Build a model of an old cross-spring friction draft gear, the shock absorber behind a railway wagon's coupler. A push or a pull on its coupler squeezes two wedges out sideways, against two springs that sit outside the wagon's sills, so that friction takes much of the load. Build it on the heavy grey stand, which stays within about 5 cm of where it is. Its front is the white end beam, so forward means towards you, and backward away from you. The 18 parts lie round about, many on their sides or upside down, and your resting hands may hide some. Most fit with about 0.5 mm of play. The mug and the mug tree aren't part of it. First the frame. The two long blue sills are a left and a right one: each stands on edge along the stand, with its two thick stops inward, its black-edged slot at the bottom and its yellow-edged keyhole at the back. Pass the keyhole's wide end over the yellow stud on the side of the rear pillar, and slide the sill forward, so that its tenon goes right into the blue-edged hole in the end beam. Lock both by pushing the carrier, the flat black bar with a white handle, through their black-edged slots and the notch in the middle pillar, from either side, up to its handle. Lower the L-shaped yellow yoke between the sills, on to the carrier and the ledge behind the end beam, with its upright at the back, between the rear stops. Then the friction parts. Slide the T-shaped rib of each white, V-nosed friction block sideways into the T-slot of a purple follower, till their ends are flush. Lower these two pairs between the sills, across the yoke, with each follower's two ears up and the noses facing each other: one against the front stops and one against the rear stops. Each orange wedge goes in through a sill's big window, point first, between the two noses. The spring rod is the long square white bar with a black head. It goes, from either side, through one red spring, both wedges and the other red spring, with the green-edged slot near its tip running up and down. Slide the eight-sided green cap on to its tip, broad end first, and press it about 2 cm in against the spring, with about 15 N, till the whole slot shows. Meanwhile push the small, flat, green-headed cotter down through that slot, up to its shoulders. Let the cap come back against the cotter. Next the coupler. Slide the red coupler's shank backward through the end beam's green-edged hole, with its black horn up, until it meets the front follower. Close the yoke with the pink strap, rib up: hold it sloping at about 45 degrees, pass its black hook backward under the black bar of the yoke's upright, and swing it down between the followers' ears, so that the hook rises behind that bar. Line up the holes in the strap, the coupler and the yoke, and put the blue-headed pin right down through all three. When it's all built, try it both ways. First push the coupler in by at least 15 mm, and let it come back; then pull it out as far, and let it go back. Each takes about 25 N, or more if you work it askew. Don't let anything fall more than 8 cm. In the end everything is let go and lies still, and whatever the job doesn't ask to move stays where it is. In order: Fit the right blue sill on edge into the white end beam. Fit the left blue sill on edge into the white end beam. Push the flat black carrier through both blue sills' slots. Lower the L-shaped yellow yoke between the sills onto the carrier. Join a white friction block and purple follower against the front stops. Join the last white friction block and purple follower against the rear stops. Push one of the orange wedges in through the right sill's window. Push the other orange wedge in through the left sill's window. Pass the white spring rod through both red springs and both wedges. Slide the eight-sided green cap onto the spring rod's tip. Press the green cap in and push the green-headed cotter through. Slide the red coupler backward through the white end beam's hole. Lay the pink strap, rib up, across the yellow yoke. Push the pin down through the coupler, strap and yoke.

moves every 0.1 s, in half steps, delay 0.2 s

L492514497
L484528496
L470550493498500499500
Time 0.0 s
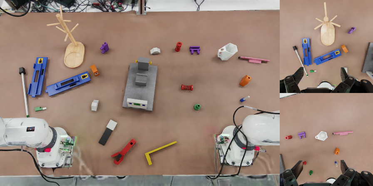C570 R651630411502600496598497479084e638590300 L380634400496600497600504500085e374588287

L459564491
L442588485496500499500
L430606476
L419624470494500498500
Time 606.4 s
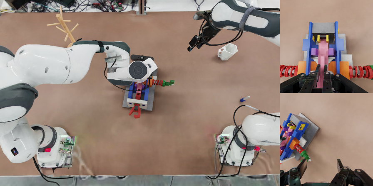C570 R570693387468594487580534549070e627588289 L500723362503592539599503486010e407598297

L494510481
L494510481
L494510481
L494510481
L494510481
L496504477500500494490
L496498471502500494490
L496498471
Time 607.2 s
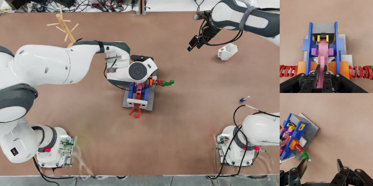C570 R570693387468594487580534549070e627588289 L500723362504592540599502486010e407598297

L494496464504502495490
L494494459504502495490
L493496455
L494496453
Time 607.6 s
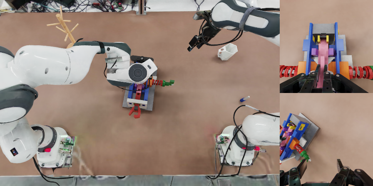C570 R570693387468594487580535549070e627588289 L500723361504591542599503486010e407598296

L493498450
L494500447
L495502445495502496490
L495504443495502496490
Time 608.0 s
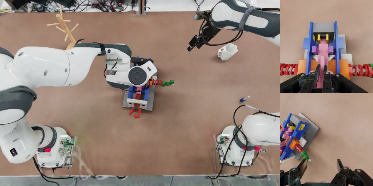C570 R570693387468594487580535549070e627588289 L499723360504590544599503486010e406597295

L496504447495502496490
L497506444495502496490
L498508442492502497490
L498508442492502497490
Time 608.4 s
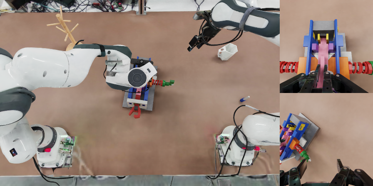C570 R570693387468594487580535549070e627588289 L499723358504590543599503486010e406597295

L497508444492502497490
L497508444492502497490
L497508444492502497490
L499508444492502497490
L499508444492502497490
L498508446492502497490
L498508446492502497490
L498508446492502497490
L500508453495502496490
L499506461495502496490
L500506470
L502506477497500497490
L501506485
L503504492
L502504494
L501502492501500496490
L499500487504500495490
L499500480
L500502472500500496490
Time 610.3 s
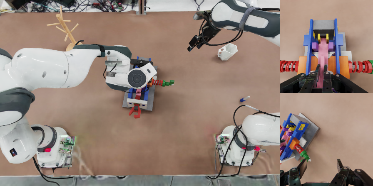C570 R570693387468594487580535549070e627588289 L499723358504590544599503486010e406597294

L498504465
L498506459
L498508452495502496490
L498508448495502496490
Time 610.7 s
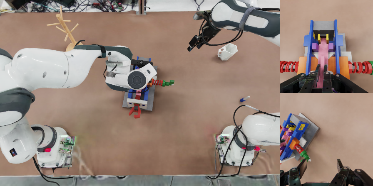C570 R570693387468594487580535549070e627588289 L499723358504589545599503486010e406597294

L498510446495502496490
L499510440495502496490
L500512436492502497490
L500512436492502497490
L501512441492502497490
L501512441493502495490
L500512442493502495490
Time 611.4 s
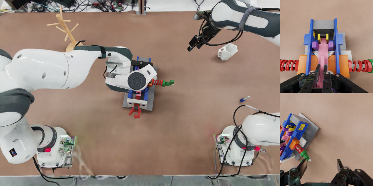C570 R570693387468594487580535549070e627588289 L499723357504589545599503486010e406597294

L500512442493502495490
L500512442493502495490
L501512445493502495490
L501512445493502495490
L501512445493502495490
L499504474496500499490
L497496503500500500490
L497496503500500500520
L497498501500500500520
L499494497500500500520
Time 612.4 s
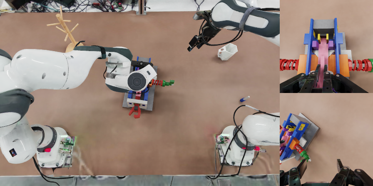C570 R570693387468594487580535549070e627588289 L499723356504589545599503486010e406597294

L498492493500500500511
R515504495497504501500 L500478483
R529510489496506500500 L500464472
R554516479491512501480 L497440463
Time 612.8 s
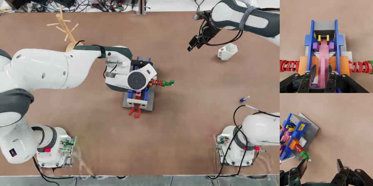C570 R570693387467594487580535548070e627588289 L499723358503589546599503487030e405596293

R575520470489514500480 L494418453498502499500
R607524458482524502482 L487410495490506498500
R629528445476532502500 L479412541484510496500
R649532436468542501500 L464432593476514495540
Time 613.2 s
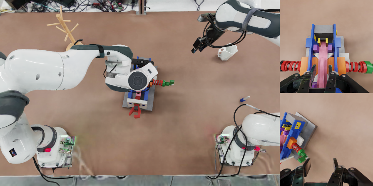C570 R577696386466593486583536542051e627588287 L500716357504588547599503486030e403595292

R658534430462548499500 L454454632473516492540
R658536428456554499500 L440472634472518490540
R657538428452560497500 L434480621473520486529
R658538430447562493500 L424482596471520485518
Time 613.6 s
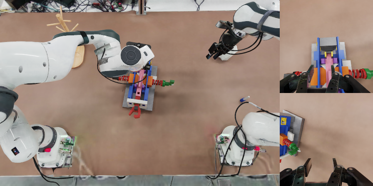C570 R602702376462590478589542516050e630587284 L493705374507593537598501479053e397593293

R660540431442562489500 L419480577472520483506
R663544432439558486500 L404476563472522483500
R664550437436558483500 L390470551470522483500
R665554439436554483500 L368462535468524482500
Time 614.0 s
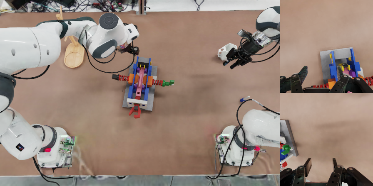C570 R626707366455584471589540478050e634587286 L478703391515596523595492470071e392593298

R668554442436552483500 L354454521469524480500
R671552446438546484500 L345452492472524479500
R675550447440542484500 L346454467472522477500
R659550450446534484500 L367460438476520478500
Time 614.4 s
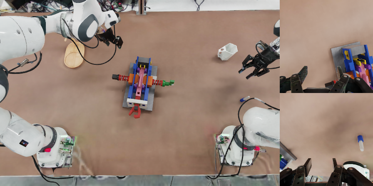C570 R646713356451579464581527449050e641588292 L458700398521597507591483462071e387592299

R643550452454528487500 L387468418482516480500
R599552456462518488500 L418476415487512483500
R563554457469510491500 L441482417491508484500
R528546464476504491500 L462484429493506485500
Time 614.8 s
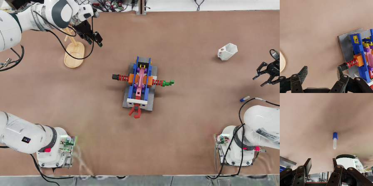C570 R668720348447574458571512430050e652592301 L435695395527596493586473457071e380590295

R511540470482500491500 L473486441495504485500
R509530480484498490500 L487490455497502486500
R513522483487498489500 L500492466498500489500
R516518487489498490500 L508492471500500489500
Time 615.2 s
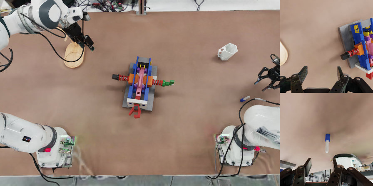C570 R671726344445570455568507427050e656594305 L427694388528595488584470455071e376588289

R517516489489498490500 L512492473500500489500
R517516489489498490500 L513492475500500489500
R517516489489498490500 L513492475500500489500
R512514491491498490500 L511492476500500489500
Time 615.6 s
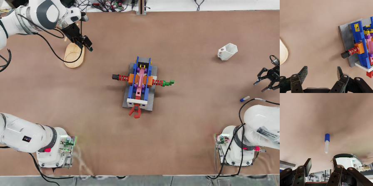C570 R670726343445570455568506427050e656595306 L425694387529595488584469455071e376588288

R508512496494498493500 L506494483500500494500
R504506500 L503496491
R504502500
R504498501 L500502504
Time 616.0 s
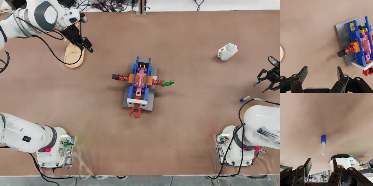C570 R672728342449571451569500427050e656595307 L427693384533594488582465455071e375588286

R506496502 L502504507
R503496503 L502504507
R503496503 L502504507
R501496503 L502504507
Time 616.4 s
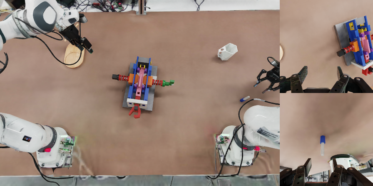C570 R672728342449571451568499427050e657595307 L427693383533594488582465455071e374587285

L502504507
L502504507
L502504507
L502504507
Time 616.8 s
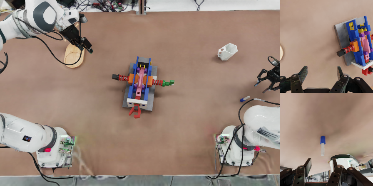C570 R673728342449571452568499427050e657595307 L427693383533594488582465455071e374587285

L502502505
L502500505
L500498504
L500496504
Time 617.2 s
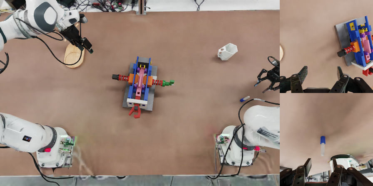C570 R673728342449571452568499427050e657595307 L427693384533594488582465455071e375587285

L501496503
hold
hold
hold
hold
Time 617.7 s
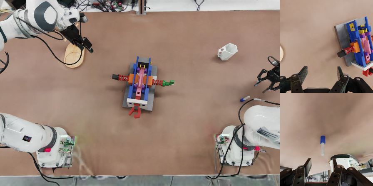C570 R672728342449571451568499427050e657595307 L427693384533594488582465455071e375587285

R484526486501508503500
R469550469502516501500
R458568463502524501500
R454576464504532501500
R458568470502528501500
R463556478503520499500
R469544486503514499500
